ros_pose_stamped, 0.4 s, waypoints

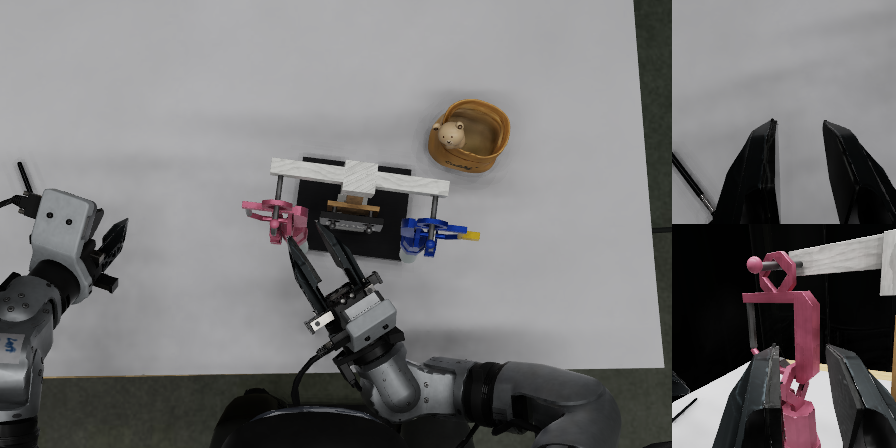R 251 26 184, 82 49 29, 53 -84 -9, 25. L 285 238 110, 69 -29 -66, -34 -94 7, 25. Camera 109 0 1028, 18 0 -98, -1 -100 0
right_pose: {position: {x: 0.2514, y: 0.0262, z: 0.1836}, orientation: {x: -0.582, y: -0.130, z: -0.764, w: 0.247}}
right_gripper: {position: 0.0245}
left_pose: {position: {x: 0.2849, y: 0.2382, z: 0.1097}, orientation: {x: 0.901, y: -0.143, z: 0.397, w: 0.100}}
left_gripper: {position: 0.0247}

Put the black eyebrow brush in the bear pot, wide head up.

right_pose: {position: {x: 0.2207, y: 0.0252, z: 0.1856}, orientation: {x: -0.559, y: -0.206, z: -0.720, w: 0.358}}
right_gripper: {position: 0.0248}
left_pose: {position: {x: 0.2836, y: 0.3029, z: 0.0681}, orientation: {x: 0.963, y: 0.073, z: 0.258, w: 0.021}}
left_gripper: {position: 0.0240}
